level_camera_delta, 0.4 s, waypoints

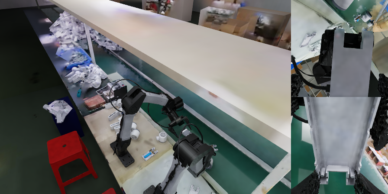R 270 798 633, -19 5 98, 76 -62 18, 40. L 228 764 635, 50 44 -75, 81 -55 21, 89. Camera 931, 0 61 79, 100 0 0

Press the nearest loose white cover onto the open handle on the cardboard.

R500500500500500500460 L509498501506499496499
